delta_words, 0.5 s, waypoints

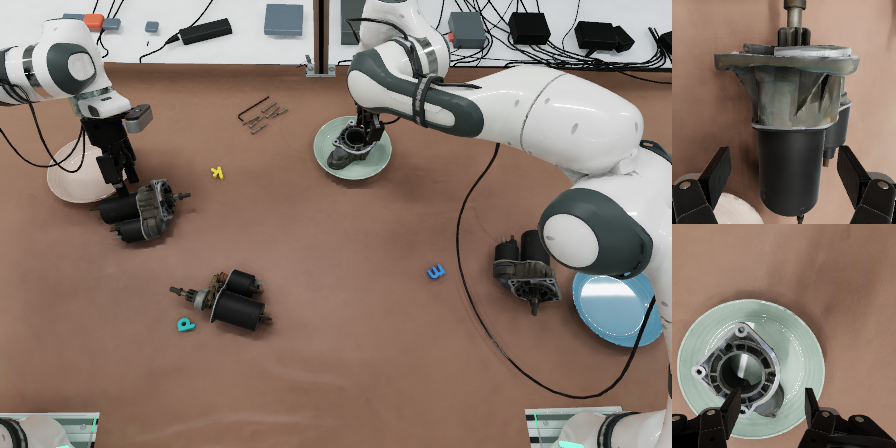R 89 824 666, -4 100 -2, 23 -1 -97, 58. L -444 885 540, 17 82 -55, 11 -57 -81, 81. Camera 951, 3 89 46, 100 -3 0

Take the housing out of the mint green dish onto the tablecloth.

R left 5 down 22 away 3 tipaway 1 cw 2 tipright 2 open 1 L left 25 up 77 away 26 tipaway 1 cw 2 tipleft 2 open 1
